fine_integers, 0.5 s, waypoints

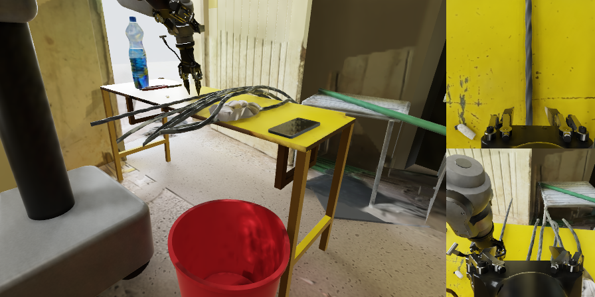R 420 -196 247, 82 14 -55, 15 -99 -2, 88. L 532 -81 30, 18 1 -98, 6 -100 0, 51. Camera -146 -869 239, 67 62 -40, 68 -73 1
42017,-19550,24725,-26855,-1874,-14356,8780,53200,-8120,2971,-31246,-977,-2785,5108

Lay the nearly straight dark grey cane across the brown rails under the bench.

42017,-19550,24724,-26855,-1874,-14356,8780,53316,-8064,1803,-31233,-950,-2753,5050
